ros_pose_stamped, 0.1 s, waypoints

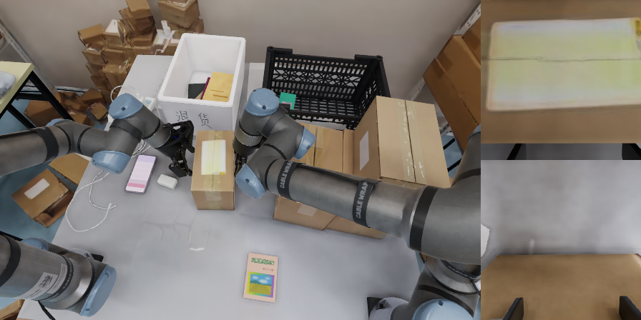R 400 31 127, -4 22 -97, -99 -15 0, 87. L 383 173 127, 6 -43 -90, -99 -15 1, 88. Camera -42 -47 902, 51 7 -86, 14 -99 0
right_pose: {position: {x: 0.3998, y: 0.0313, z: 0.1267}, orientation: {x: -0.753, y: 0.648, z: 0.088, w: 0.073}}
right_gripper: {position: 0.0873}
left_pose: {position: {x: 0.3833, y: 0.1727, z: 0.1274}, orientation: {x: 0.741, y: -0.633, z: 0.166, w: 0.147}}
left_gripper: {position: 0.0876}

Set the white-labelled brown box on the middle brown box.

right_pose: {position: {x: 0.3990, y: 0.0376, z: 0.1446}, orientation: {x: -0.753, y: 0.647, z: 0.092, w: 0.078}}
right_gripper: {position: 0.0874}
left_pose: {position: {x: 0.3840, y: 0.1672, z: 0.1452}, orientation: {x: 0.740, y: -0.633, z: 0.173, w: 0.149}}
